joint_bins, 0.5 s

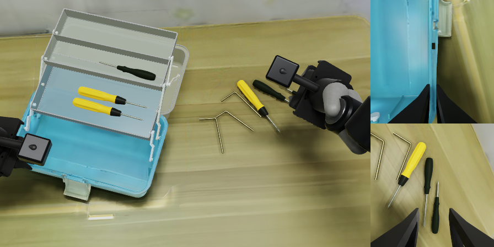R joints -39 47 -50 -90 13 31 -23, 560 -216 110, 52 22 -83, 80 -47 38, 33. L joints -36 52 -43 -73 -10 -19 -71, 451 291 71, -11 -32 -94, -96 29 1, 7. Camera 183 11 879, 38 -2 -92, -4 -100 0

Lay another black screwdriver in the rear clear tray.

143 139 146 153 131 82 108 97 128 128 128 128 128 128 128 0
